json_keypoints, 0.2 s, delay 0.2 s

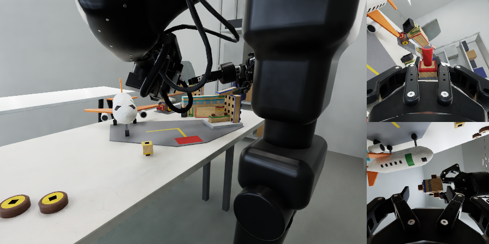R 336 -13 217, 63 75 -21, -73 66 18, 74. L 384 56 231, 66 -74 -10, -23 -33 92, 32. Camera -131 587 296, 62 -73 -29, -77 -64 0
{"right": {"points": [260.4, -102.6, 241.5, 370.5, -44.3, 208.3, 302.3, 18.2, 224.9]}, "left": {"points": [305.2, 145.1, 243.3, 378.5, 47.3, 254.3, 390.2, 64.3, 207.1]}}

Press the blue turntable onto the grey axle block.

{"right": {"points": [260.3, -102.5, 241.3, 370.9, -44.7, 208.1, 301.7, 18.7, 225.0]}, "left": {"points": [302.0, 139.3, 237.1, 380.1, 48.0, 229.3, 381.2, 52.8, 209.8]}}
